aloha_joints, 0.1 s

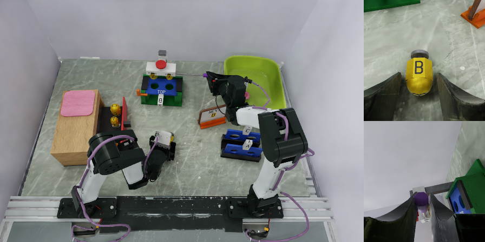R joints 15 105 52 40 3 93, 500 -149 180, 96 20 -21, -22 1 -98, 16. L joints -63 119 24 79 -43 -12, 271 23 19, 93 -31 -21, -32 -95 1, 53. Camera -178 0 946, 51 -3 -86, -1 -100 4
[-1.099, 2.084, 0.424, 1.378, -0.745, -0.202, 0.59, 0.257, 1.834, 0.913, 0.695, 0.044, 1.631, 0.18]

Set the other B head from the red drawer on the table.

[-1.114, 1.940, 0.416, 1.234, -0.781, -0.195, 0.61, 0.257, 1.834, 0.913, 0.695, 0.044, 1.631, 0.10]
